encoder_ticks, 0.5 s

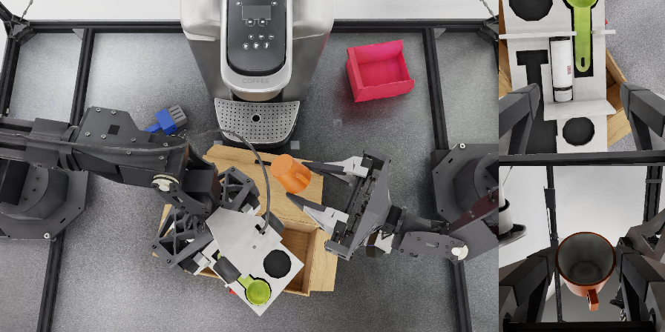R joints 31 -13 46 -100 57 -57, -35 -63 267, 42 89 -18, -90 43 0, 45. L joints -8 3 2 -19 73 37, -122 52 238, -32 -18 -93, -73 67 12, 61. Camera -165 1 815, 27 2 -96, 1 -100 -2
2403,1895,2573,906,2693,1395,45,1958,2080,2074,1836,2877,2466,61

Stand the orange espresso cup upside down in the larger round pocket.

2403,1895,2573,906,2693,1395,33,2122,1910,2236,1667,2736,2606,62
